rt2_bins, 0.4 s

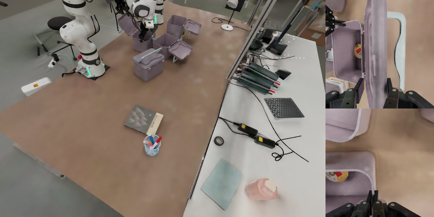R 172 -102 122, -25 -4 -97, 13 -99 0, 5. L -56 19 225, 48 1 -88, -87 -11 -48, 42. Camera 855 -1161 849, -21 55 -81, 89 45 8

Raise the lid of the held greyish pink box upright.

0 128 128 128 128 128 128 255 136 131 134 126 134 128 132
